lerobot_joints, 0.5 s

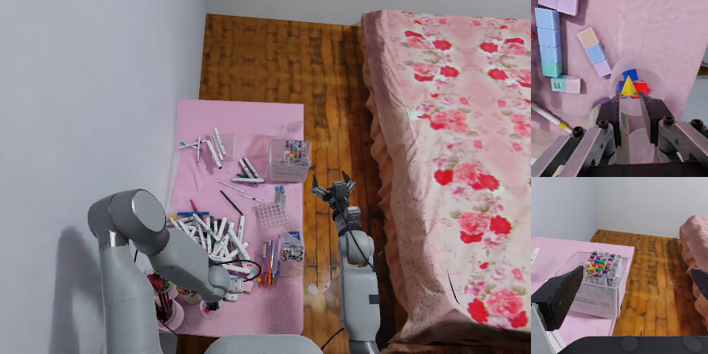R joints -57 80 32 97 7 -25 -10, 663 -217 283, 96 14 -26, 15 -99 1, 100. L joints -41 -78 130 -115 -92 31 -12, 269 182 77, -1 17 -99, -100 -5 0, 18. Camera 77 -4 1336, 47 0 -88, 1 -100 0
{"right_j1.pos": -56.7, "right_j2.pos": 80.4, "right_j3.pos": 31.6, "right_j4.pos": 97.0, "right_j5.pos": 6.9, "right_j6.pos": -24.6, "right_j7.pos": -10.3, "right_grip.pos": 100, "left_j1.pos": -41.0, "left_j2.pos": -77.5, "left_j3.pos": 129.5, "left_j4.pos": -115.4, "left_j5.pos": -91.6, "left_j6.pos": 30.5, "left_j7.pos": -12.0, "left_grip.pos": 18}

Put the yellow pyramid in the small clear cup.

{"right_j1.pos": -56.7, "right_j2.pos": 80.4, "right_j3.pos": 31.6, "right_j4.pos": 97.0, "right_j5.pos": 6.9, "right_j6.pos": -24.6, "right_j7.pos": -10.3, "right_grip.pos": 100, "left_j1.pos": -40.3, "left_j2.pos": -78.3, "left_j3.pos": 130.2, "left_j4.pos": -115.2, "left_j5.pos": -91.9, "left_j6.pos": 29.8, "left_j7.pos": -12.7, "left_grip.pos": 15}
